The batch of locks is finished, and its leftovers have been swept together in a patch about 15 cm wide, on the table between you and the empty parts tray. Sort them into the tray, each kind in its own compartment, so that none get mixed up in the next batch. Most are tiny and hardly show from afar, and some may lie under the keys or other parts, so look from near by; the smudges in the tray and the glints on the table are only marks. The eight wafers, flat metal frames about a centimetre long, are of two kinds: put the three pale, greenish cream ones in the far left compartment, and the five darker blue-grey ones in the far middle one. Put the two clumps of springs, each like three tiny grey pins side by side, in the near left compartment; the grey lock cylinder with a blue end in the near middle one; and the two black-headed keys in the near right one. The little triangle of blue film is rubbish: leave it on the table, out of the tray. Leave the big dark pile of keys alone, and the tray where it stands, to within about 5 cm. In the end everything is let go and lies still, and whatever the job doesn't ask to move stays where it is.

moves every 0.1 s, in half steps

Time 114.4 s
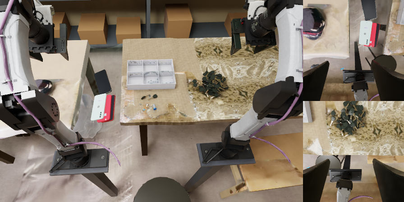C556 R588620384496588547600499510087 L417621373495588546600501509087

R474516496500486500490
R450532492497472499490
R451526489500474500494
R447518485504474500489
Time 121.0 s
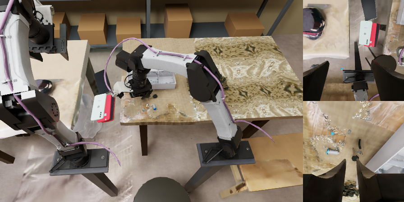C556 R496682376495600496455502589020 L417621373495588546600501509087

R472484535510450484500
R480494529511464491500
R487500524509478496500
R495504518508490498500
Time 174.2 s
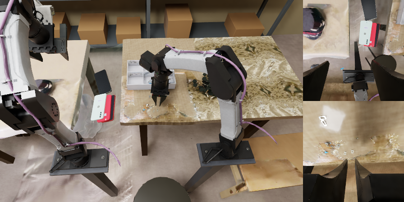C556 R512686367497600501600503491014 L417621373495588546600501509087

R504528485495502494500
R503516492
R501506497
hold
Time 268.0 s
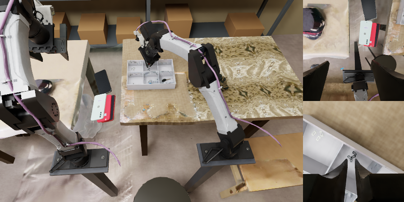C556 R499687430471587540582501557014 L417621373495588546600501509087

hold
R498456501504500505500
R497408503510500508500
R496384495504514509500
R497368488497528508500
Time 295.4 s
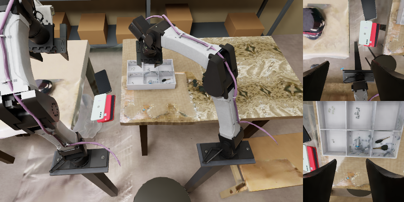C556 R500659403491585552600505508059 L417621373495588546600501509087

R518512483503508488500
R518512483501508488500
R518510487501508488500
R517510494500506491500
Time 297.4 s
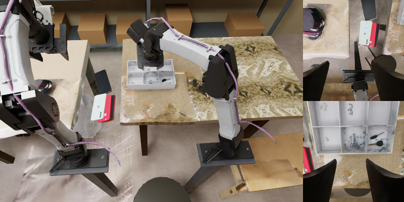C556 R502660400498584553600499505059 L417621373495588546600501509087

hold
hold
hold
hold
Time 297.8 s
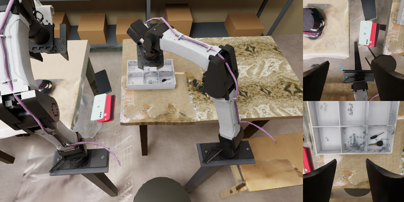C556 R502660400498584553600499505059 L417621373495588546600501509087

hold
hold
hold
hold
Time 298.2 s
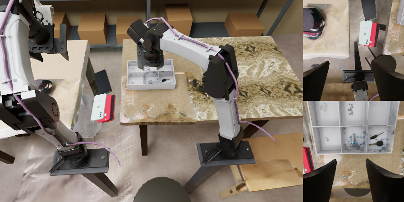C556 R502660400498584553600499505059 L417621373495588546600501509087

done
